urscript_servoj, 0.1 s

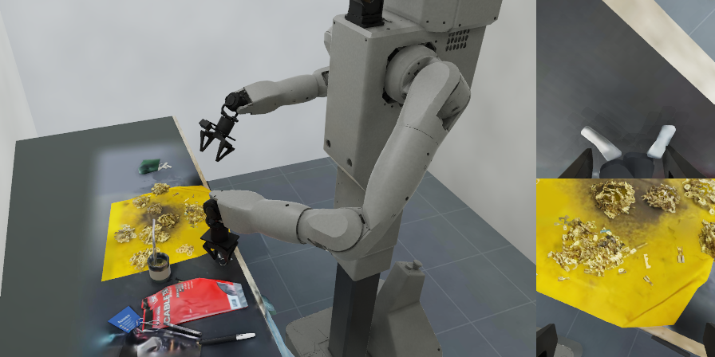R joints 37 -39 -24 119 -25 -46 26, 400 -442 175, 61 21 -76, 32 -95 0, 89. L joints 49 21 -83 -80 -35 8 76, 511 -45 36, -1 0 -100, -60 80 1, 44. Torso joints -43. Base. Camera 864 1071 1138, -35 -75 -57, -91 42 0
servoj([0.6466, -0.6743, -0.4138, 2.0699, -0.4359, -0.8034, 0.4461]) # right
rq_move(2) # right
servoj([0.8503, 0.3580, -1.4443, -1.3887, -0.6190, 0.1357, 1.3272]) # left
rq_move(131) # left
set_torso([-0.043])
set_base([0.000, 0.000, 0.0000])

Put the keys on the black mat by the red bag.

servoj([0.8468, 0.3494, -1.4458, -1.3748, -0.6217, 0.1357, 1.3118]) # left
rq_move(178) # left
set_base([0.000, 0.000, 0.0005])
